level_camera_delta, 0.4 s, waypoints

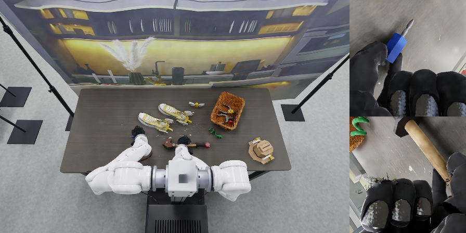R 98 1332 468, 19 98 -1, -3 -1 -100, 11, tips 12 -146 198, 10 -158 188, 2 -128 109, 15 -127 98, 24 -125 89. L -266 1338 540, -29 96 -4, -27 -5 96, 12, tips -7 150 186, -2 162 181, -18 123 105, -6 123 92, 0 126 80. Camera 1347, 1 88 47, 100 -2 0

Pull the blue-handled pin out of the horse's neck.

R500501499500500500489t499499500i500500500l500500500 L501497500500500500519t492492505i495509505r500500500l500500500
